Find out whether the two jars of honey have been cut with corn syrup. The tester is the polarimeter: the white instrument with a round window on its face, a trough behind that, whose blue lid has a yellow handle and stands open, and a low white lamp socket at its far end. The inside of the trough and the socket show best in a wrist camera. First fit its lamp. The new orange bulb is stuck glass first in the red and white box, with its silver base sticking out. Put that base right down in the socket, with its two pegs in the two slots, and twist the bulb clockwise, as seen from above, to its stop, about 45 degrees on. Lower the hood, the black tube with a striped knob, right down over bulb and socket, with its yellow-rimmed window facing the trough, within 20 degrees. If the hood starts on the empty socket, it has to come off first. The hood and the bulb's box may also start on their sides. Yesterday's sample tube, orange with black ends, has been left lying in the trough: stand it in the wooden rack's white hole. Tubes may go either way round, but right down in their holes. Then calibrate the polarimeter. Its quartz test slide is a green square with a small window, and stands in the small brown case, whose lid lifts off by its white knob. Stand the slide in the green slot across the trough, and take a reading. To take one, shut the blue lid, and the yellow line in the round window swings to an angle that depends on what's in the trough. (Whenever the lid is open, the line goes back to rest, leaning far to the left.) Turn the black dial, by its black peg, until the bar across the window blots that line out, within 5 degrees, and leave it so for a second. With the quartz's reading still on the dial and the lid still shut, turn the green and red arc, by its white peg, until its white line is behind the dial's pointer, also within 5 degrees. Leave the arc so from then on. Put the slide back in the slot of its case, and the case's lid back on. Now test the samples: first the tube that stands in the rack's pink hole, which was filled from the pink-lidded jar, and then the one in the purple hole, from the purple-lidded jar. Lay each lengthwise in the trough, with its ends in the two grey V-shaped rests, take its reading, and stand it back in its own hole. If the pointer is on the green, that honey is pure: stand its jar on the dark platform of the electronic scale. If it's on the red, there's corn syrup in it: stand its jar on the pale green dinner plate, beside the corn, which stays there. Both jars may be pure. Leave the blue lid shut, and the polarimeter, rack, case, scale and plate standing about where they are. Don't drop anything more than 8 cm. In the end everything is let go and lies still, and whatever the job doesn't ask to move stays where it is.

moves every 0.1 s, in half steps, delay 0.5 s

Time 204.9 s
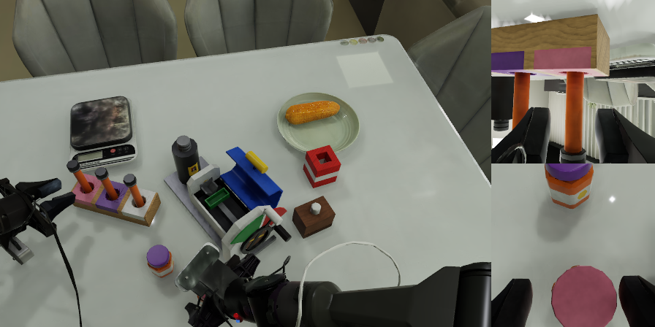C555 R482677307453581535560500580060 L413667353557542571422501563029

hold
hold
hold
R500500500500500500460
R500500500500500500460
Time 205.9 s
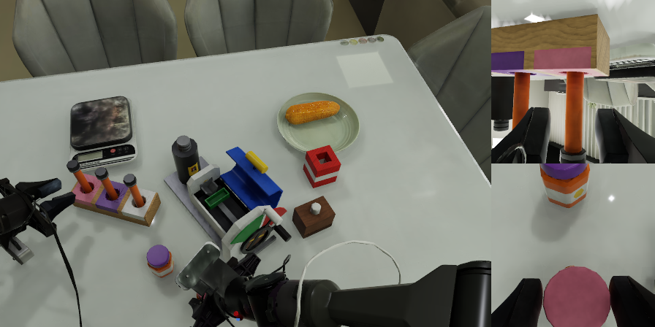C555 R483678307454582535560500580045 L413667353557542571422501563029

R498488498500498502490
R496470499
R494454499501498504490
R487424506501502506490
R482404513503502507490
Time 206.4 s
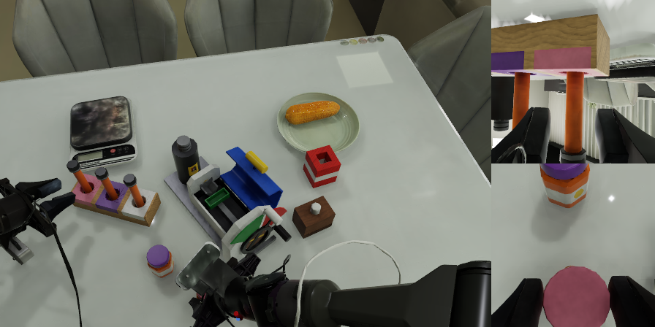C555 R483678307454582535560500580044 L413667353557542571422501563029

R473380542505510507490
R469368568507520507490
R483370609505532507490
R501380636503538507490
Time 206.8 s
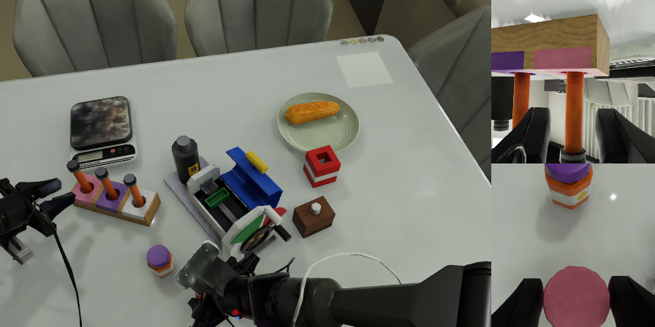C555 R482675307454582534560500580044 L413667353557542571422501563029

R518400655503538507490
R527414660503538507490
R537420660507536509490
R543420661510534512490
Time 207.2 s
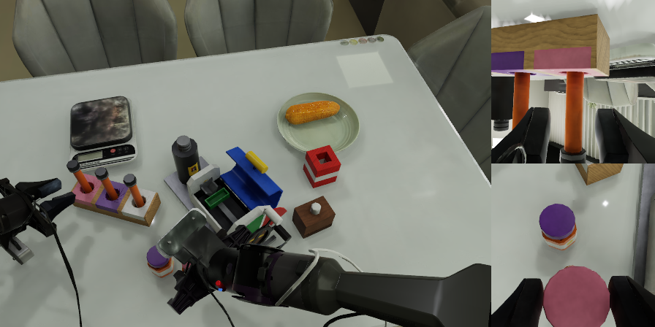C555 R477655318456580541568500573044 L413667353557542571422501563029

R562432656512534512490
R577444652513534510490
R597468639509536507490
R611484629505538505490
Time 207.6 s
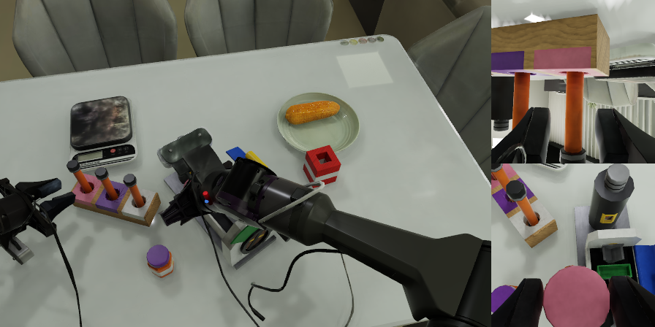C555 R480643342465579550582501557044 L413667353557542571422501563029

R624504611502540502490
R632516598500540502490
R639526583500540500490
R642532573500538498490
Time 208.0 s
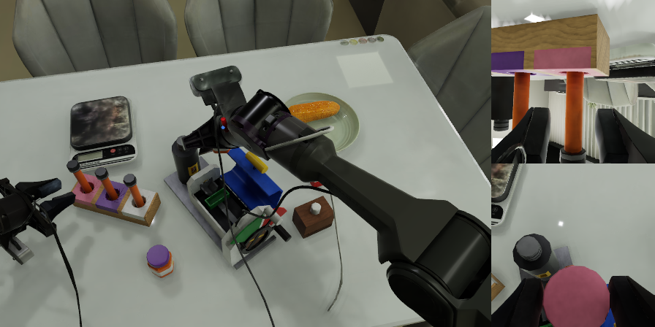C555 R491638368475577559593502537044 L413667353557542571422501563029

R638538564502536498490
R631544557504534499490
R596546544506524499490
R566546533508516501490
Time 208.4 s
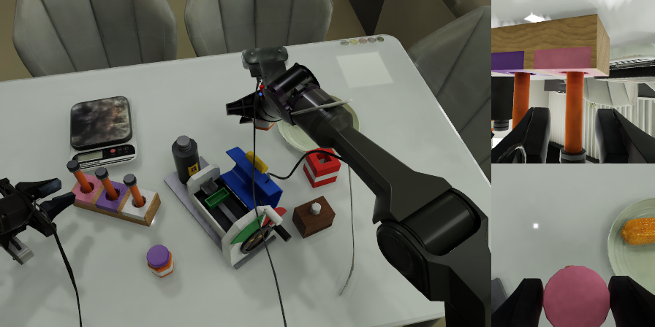C555 R512647387490580559599501514044 L413667353557542571422501563029

R529526521510506502490
R506506513512500502490
R498480512512496502490
R496464510512496502490
